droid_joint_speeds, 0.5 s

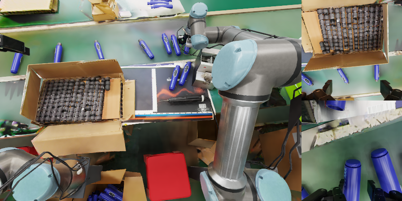R joints 94 -44 76 -137 -94 15, 791 -216 27, 25 -5 -97, 20 98 0, 46. L joints 72 -125 112 -103 -81 -16, 378 441 412, 45 2 -89, 0 100 2, 87. Camera 70 8 758, 40 1 -92, 2 -100 0

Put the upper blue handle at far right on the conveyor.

[-0.09, -0.53, 0.28, 0.24, -0.03, -0.25, 0.48, 0.00, 0.00, 0.00, 0.00, 0.00, 0.00, 0.01]
